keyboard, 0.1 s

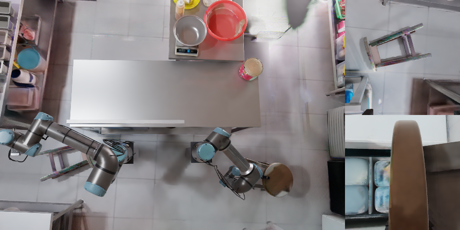R 931 2241 -224, 97 15 -19, -15 99 3, 34. L -813 1519 68, -20 98 -1, -98 -20 -1, 88. Camera 2736, 4 99 15, 100 -4 0

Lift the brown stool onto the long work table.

R> d3 r4 s1 j1 x34
